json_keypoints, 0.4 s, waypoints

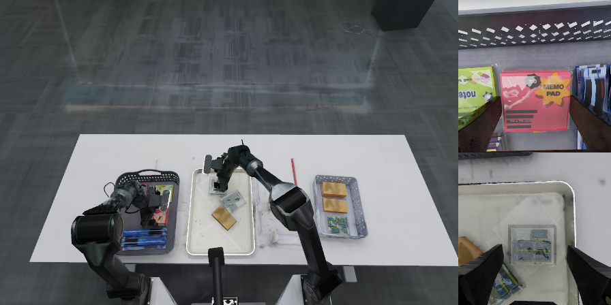R 401 31 74, 7 36 -93, 100 -8 4, 85. L 271 275 37, -1 -15 -99, -100 4 0, 84. Camera -84 -18 1031, 54 0 -84, -1 -100 -1
{"right": {"points": [393.0, -12.2, 185.7, 348.7, 34.9, 71.9, 452.8, 26.7, 76.0]}, "left": {"points": [272.3, 293.3, 155.1, 219.2, 276.7, 36.8, 323.0, 273.1, 36.3]}}

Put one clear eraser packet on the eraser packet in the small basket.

{"right": {"points": [391.7, -15.4, 152.7, 348.1, 35.0, 39.8, 453.4, 27.2, 45.1]}, "left": {"points": [272.3, 293.6, 169.0, 214.0, 277.2, 50.6, 328.3, 273.1, 50.2]}}
